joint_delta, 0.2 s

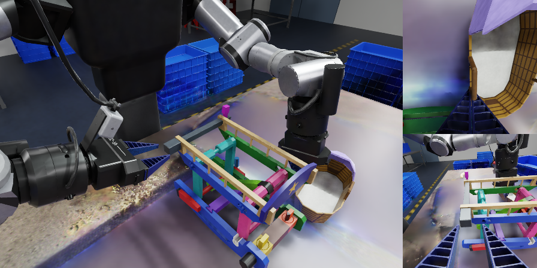R joints -57 -75 68 -80 11 -68 -19, 369 -141 214, -3 97 -24, 100 2 -4, 40. L joints -69 20 -18 -45 32 87 -29, 550 162 65, 17 3 -98, 97 17 17, 3. Camera 720 -321 550, -61 51 -60, 64 77 0

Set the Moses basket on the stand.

R500500500500500500500501 L508548520432523555516497
